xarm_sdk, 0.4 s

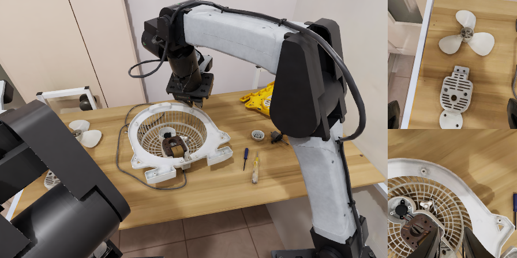R 356 29 165, 32 -15 -94, -34 -94 3, 22. L 227 411 198, 63 17 -75, 27 -96 1, 97. Camera -140 38 538, 73 0 -68, -4 -100 -4
right.set_servo_cartesian([356.4, 28.7, 165.3, 177.9, -20.6, -18.9])
right.set_gripper_position(193)
left.set_servo_cartesian([227.2, 411.0, 197.8, 179.5, -41.1, 15.7])
left.set_gripper_position(842)

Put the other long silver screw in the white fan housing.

right.set_servo_cartesian([282.9, -14.8, 271.6, 182.4, -29.4, 6.9])
right.set_gripper_position(464)
left.set_servo_cartesian([227.0, 411.1, 197.7, 179.5, -41.0, 15.8])
left.set_gripper_position(850)
